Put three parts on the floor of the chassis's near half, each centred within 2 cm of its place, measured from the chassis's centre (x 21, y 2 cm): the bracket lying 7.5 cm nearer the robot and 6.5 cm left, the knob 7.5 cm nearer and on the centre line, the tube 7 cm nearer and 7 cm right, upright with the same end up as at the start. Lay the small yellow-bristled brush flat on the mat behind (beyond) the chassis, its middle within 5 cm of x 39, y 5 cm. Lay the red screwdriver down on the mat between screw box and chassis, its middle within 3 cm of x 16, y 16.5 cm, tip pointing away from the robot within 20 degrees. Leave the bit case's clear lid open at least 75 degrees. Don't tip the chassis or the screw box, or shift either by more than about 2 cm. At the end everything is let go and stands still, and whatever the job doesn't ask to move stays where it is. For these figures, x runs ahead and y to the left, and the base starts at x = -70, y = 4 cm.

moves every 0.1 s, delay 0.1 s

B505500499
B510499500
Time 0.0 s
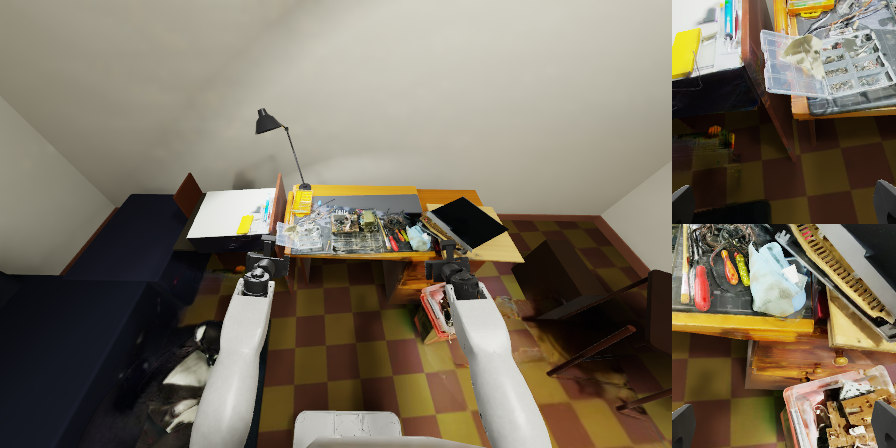C551 R597688358513563577598481499089e584654208 L446684361493561579599516496089e452654210 E500551

B515499500
L502501499 B518499500
B519498500
B520498500
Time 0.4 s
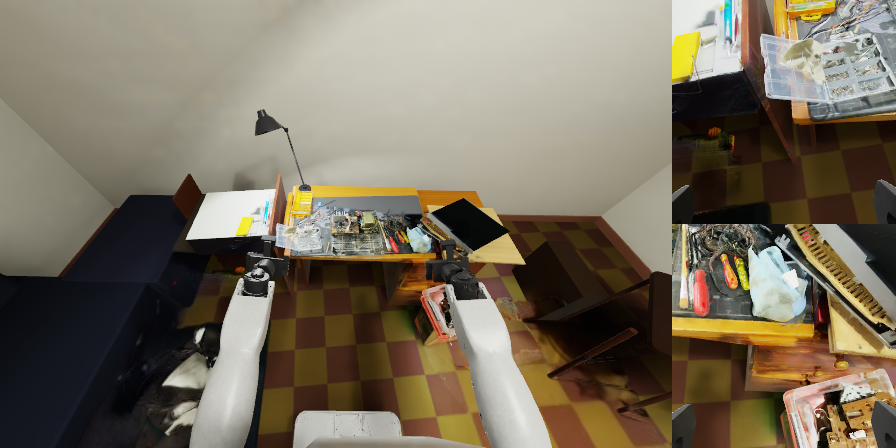C551 R594685360513563576598481498089e580651210 L442681363494561579599516496089e448651211 E500551

B520498500
B520498500
B520498500
B520498500
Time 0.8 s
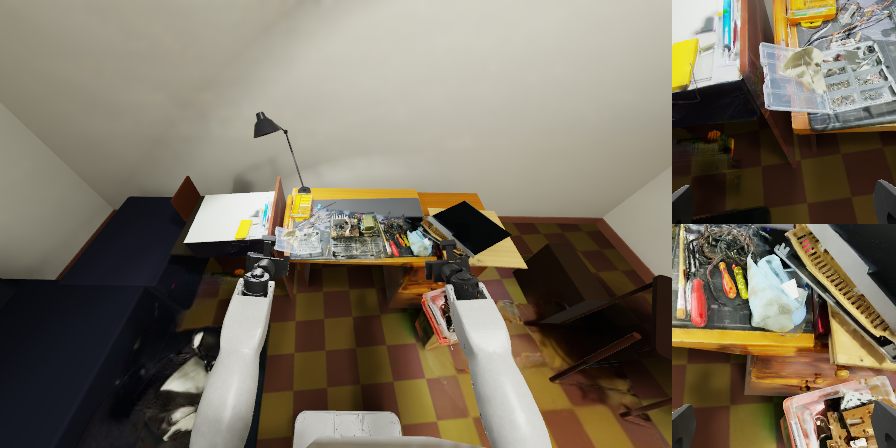C551 R590688360513563577598481499089e576654210 L438684363493561579599516496089e444654212 E500551

B519498500
B519498500
B519497500
B520497500
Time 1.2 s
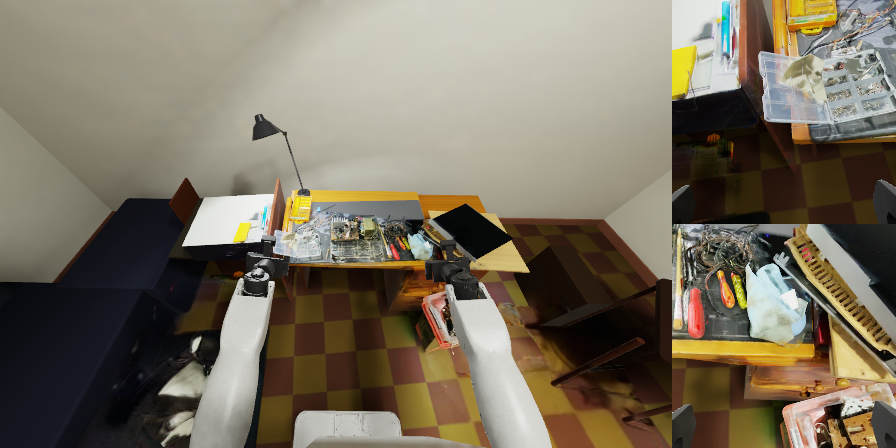C550 R594686359513563577598481499089e581652209 L443682362493561579599516497089e449652210 E500551

B520497500
B520498500
B520498500
B520498500
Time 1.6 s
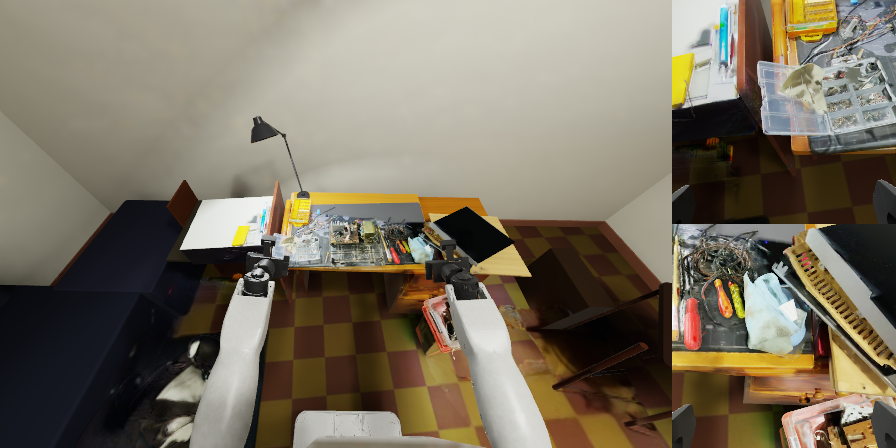C551 R591686358514563576598481497089e575652209 L440682363494561579599516495089e443652212 E500551

B520498500
B520498500
B519498500
B519498499
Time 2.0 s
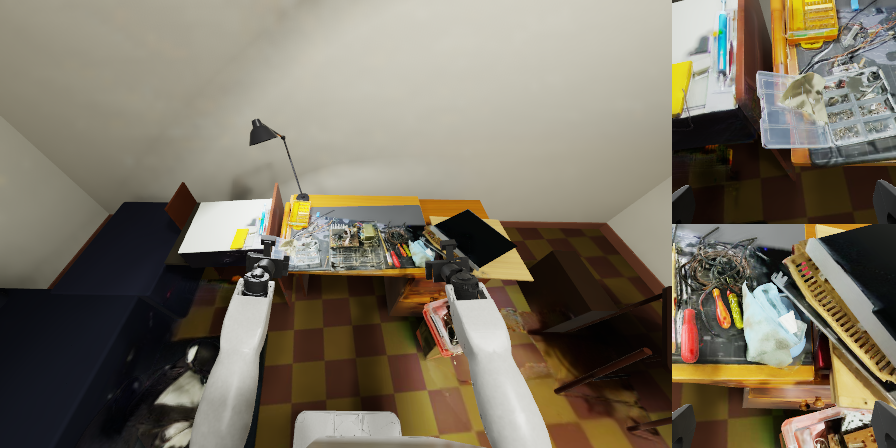C551 R596689359514563576598481498089e581655209 L444685363494561579599516496089e449655211 E500551

B519498500
B520498500
B520497500
B520497500
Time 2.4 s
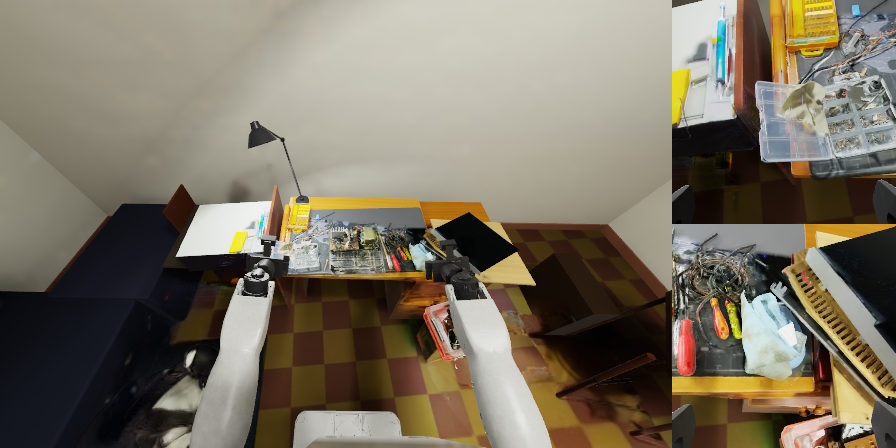C550 R596684361513563577598481499089e583650211 L445680363493561579599516497089e451650212 E500551

B520497500
B520498500
B520498500
B520498500
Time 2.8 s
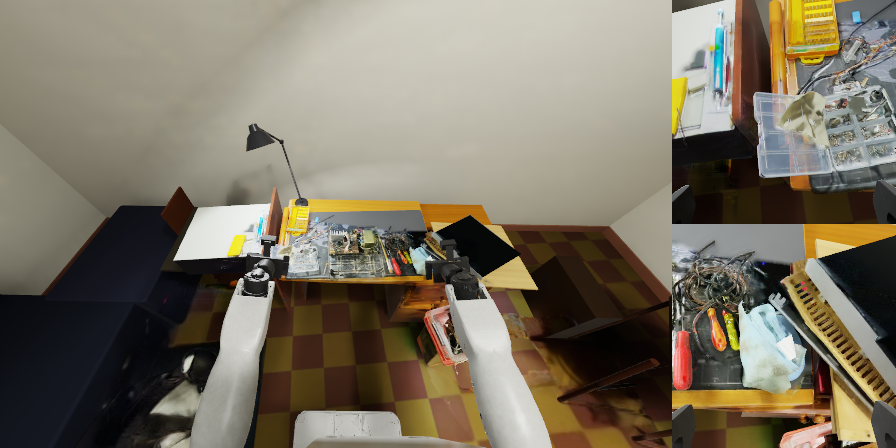C551 R597686359513563577598481499089e583652209 L445683362493561579599516496089e451653210 E500551

B520498500
B519498500
B519498500
B519498500
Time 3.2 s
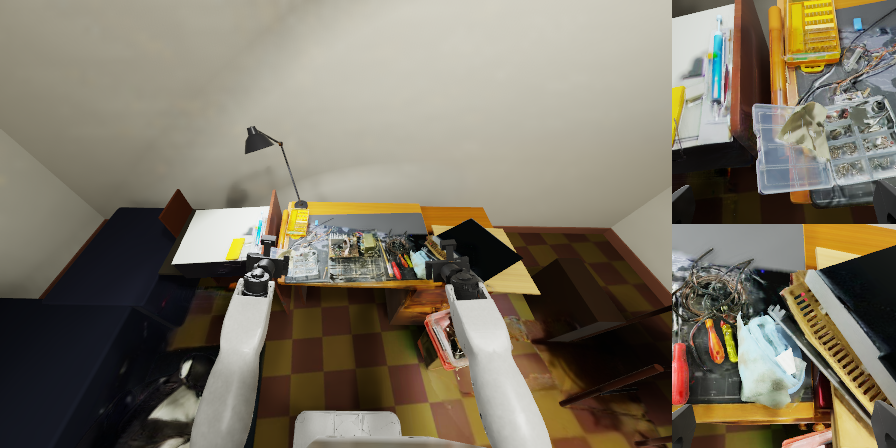C551 R594686361513563577598481499089e580652211 L442682364493561579599516496089e448652212 E500551

B520498500
B520497500
B520497500
B520497500
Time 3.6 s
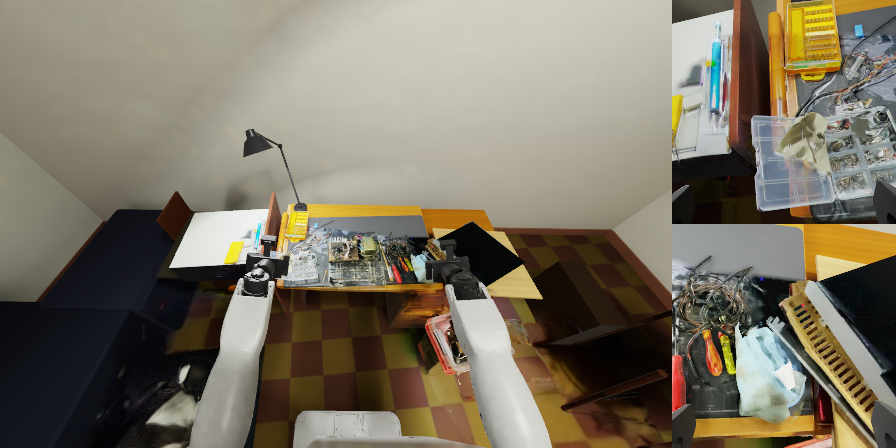C550 R593686364514563576598481498089e579652214 L442682368494561579599516496089e447652216 E500551

B520498500
B520498500
B520498500
B519498500
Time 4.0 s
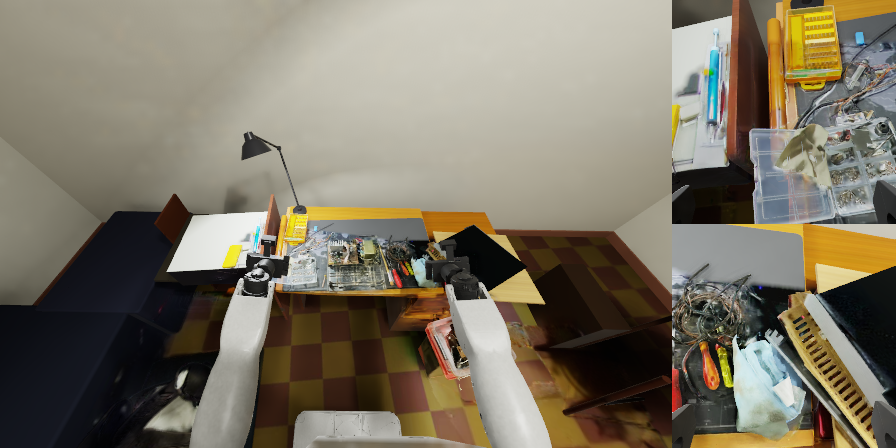C551 R593685362513563577598481499089e580651211 L442681364493561579599516497089e448651212 E500551

B519498500
B519498499
B520498500
B520498500
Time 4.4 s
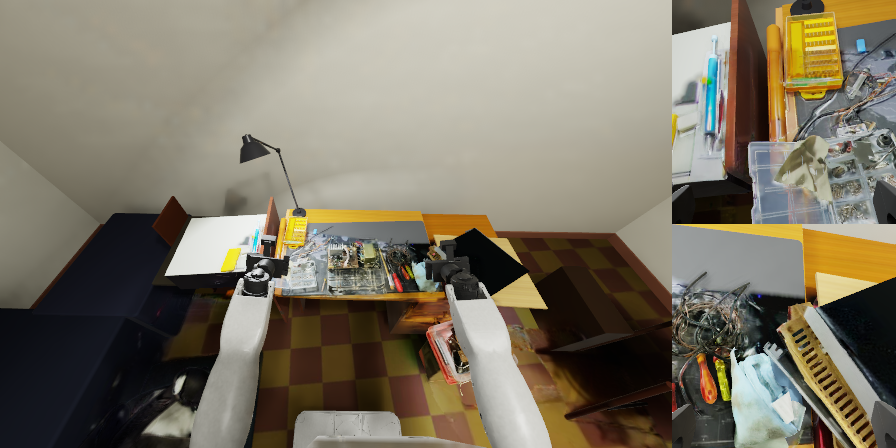C551 R596686360513563577598481499089e583652210 L445682363493561579599516497089e451652211 E500551

B520498500
B520498500
B520497500
B520497500
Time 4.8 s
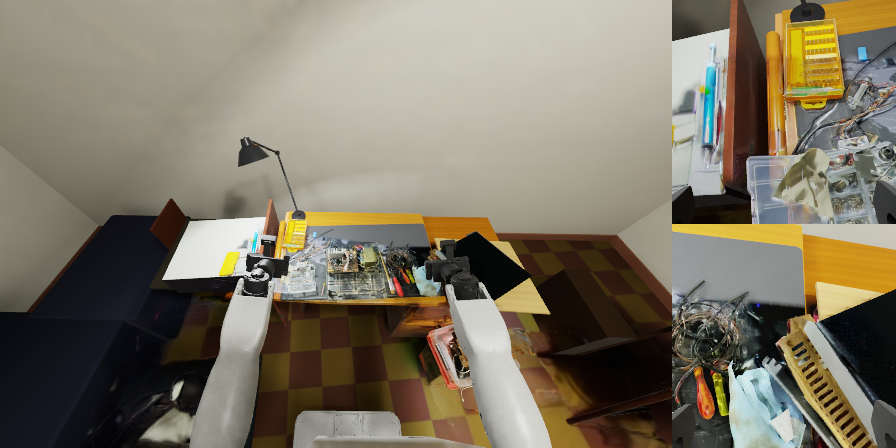C551 R591690362513563577598481499089e578656212 L440686364493561579599516496089e446656213 E500551

B520497500
B519498500
B519498500
B519498500
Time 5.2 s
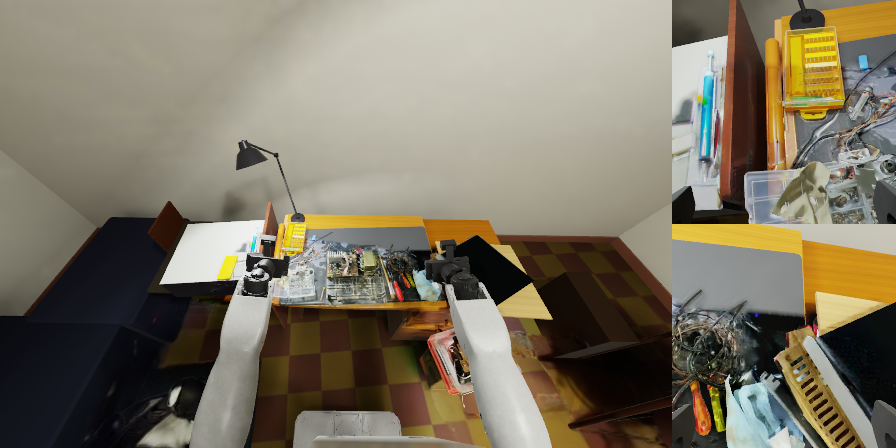C550 R597684362513563577598481499089e584650212 L446680365493561579599516496089e452650213 E500551

B520498500
B520498500
B520498500
B520498500
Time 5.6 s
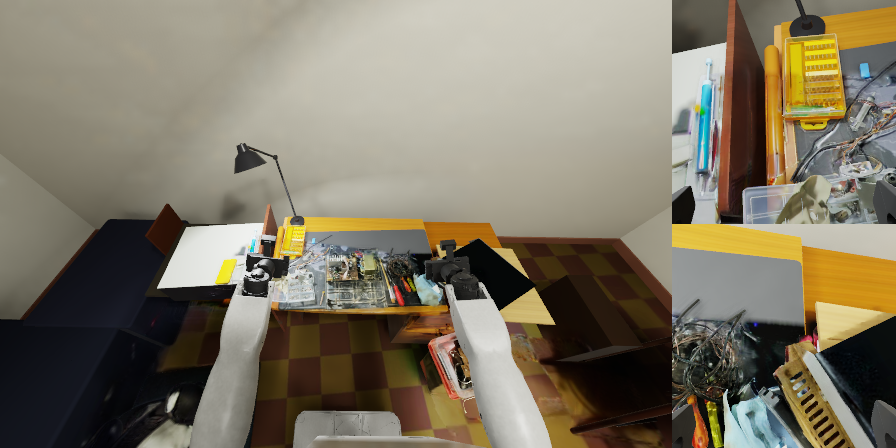C550 R589683363513563576598481498089e575649213 L438679367494561579599516496089e443649215 E500551

B520498500
B520497500
B520497500
B520497500
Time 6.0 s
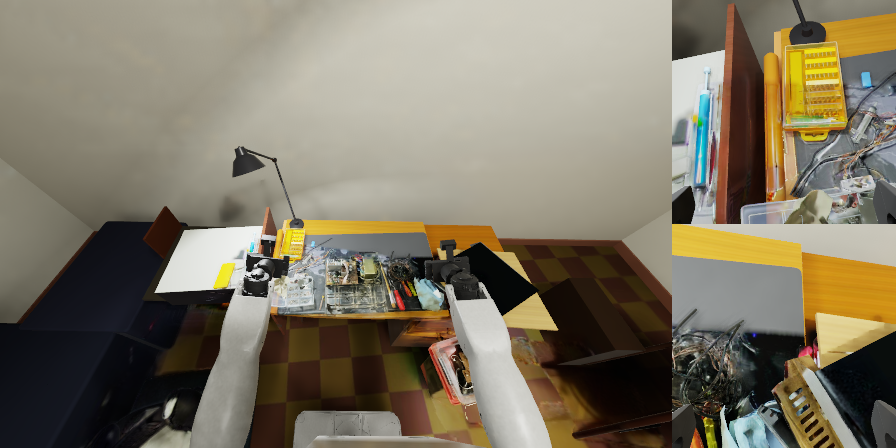C551 R594688355512563577598481500089e583654205 L443684356492561579599516498089e451654204 E500551

B520498500
B519498500
B519498500
B519498500
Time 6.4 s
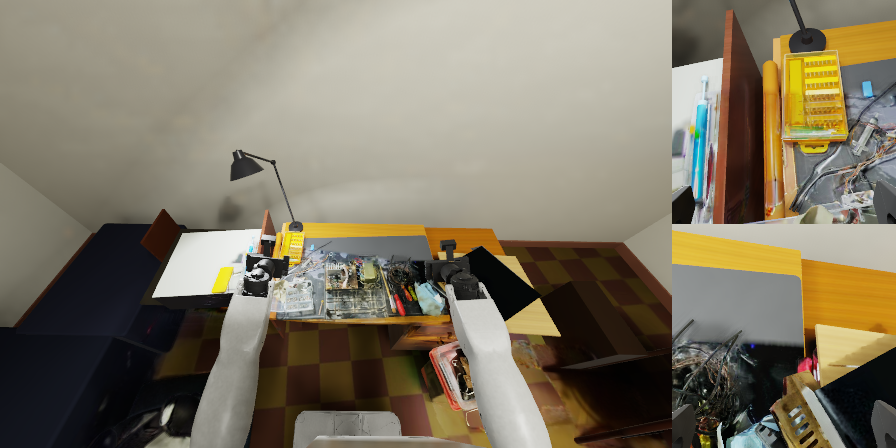C551 R595688359513563577598481500089e583654209 L444684360493561579599516497089e451654209 E500551

B520498500
B520498500
B520498500
B520498500
